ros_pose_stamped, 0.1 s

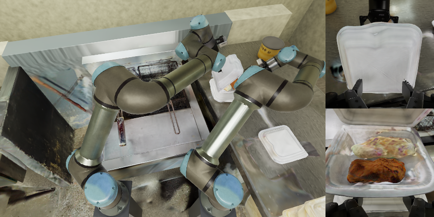R 662 -486 100, -6 70 -71, 100 8 0, 69. L 642 -299 250, 3 -50 -87, -100 -7 0, 69. Camera -150 -7 982, 57 2 -82, 1 -100 -1
right_pose: {position: {x: 0.6616, y: -0.4856, z: 0.1000}, orientation: {x: -0.625, y: -0.681, z: -0.259, w: 0.280}}
right_gripper: {position: 0.0686}
left_pose: {position: {x: 0.6420, y: -0.2994, z: 0.2499}, orientation: {x: 0.706, y: -0.659, z: 0.188, w: 0.179}}
left_gripper: {position: 0.0685}

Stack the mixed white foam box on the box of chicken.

right_pose: {position: {x: 0.6617, y: -0.4856, z: 0.1002}, orientation: {x: -0.625, y: -0.681, z: -0.259, w: 0.280}}
right_gripper: {position: 0.0687}
left_pose: {position: {x: 0.6422, y: -0.3047, z: 0.2559}, orientation: {x: 0.707, y: -0.659, z: 0.187, w: 0.178}}
left_gripper: {position: 0.0686}
